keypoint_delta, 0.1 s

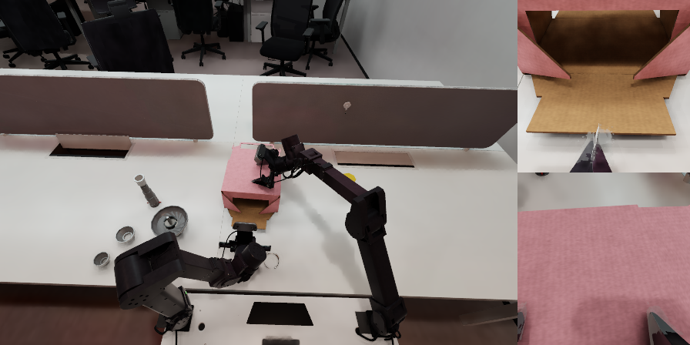R 5 684 569, -79 58 17, 21 -1 98, 87. L -31 775 362, 5 44 90, 100 3 -7, 0. Camera 817, 1 77 64, 100 -2 0

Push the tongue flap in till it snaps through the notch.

R502509500502506494506508503 L502523506501514493501515493
